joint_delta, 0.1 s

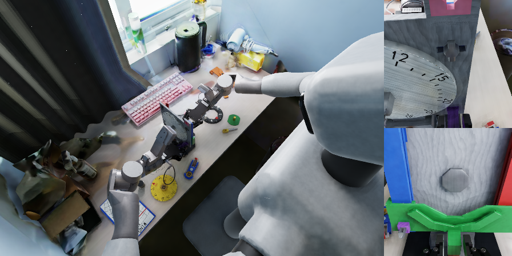R joints 44 39 -69 -62 47 -20 62, 432 -39 74, -3 97 -26, 100 4 0, 24. L joints -30 52 54 -100 -31 9 -50, 364 39 90, 3 -87 -49, -100 -2 -1, 21. Camera 91 256 798, 37 -36 -85, -69 -72 0

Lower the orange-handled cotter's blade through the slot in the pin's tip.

R500506501501502499503499 L498504497496495504498499
